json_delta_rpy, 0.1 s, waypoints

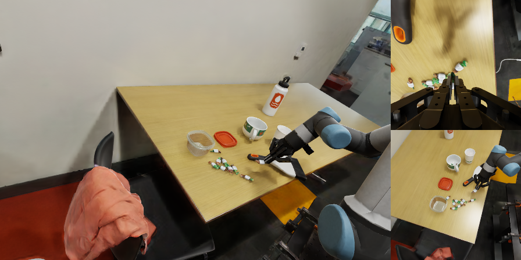R 420 -215 113, 30 35 -89, -85 52 -8, 4. Camera 296 644 661, 42 -71 -56, -71 -64 29

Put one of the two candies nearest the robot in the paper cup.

{"arm": {"position": {"x": 5.1, "y": -21.7, "z": 44.1}, "rotation": {"roll": -6.0, "pitch": 0.8, "yaw": 7.8}, "grip": 0.00}}
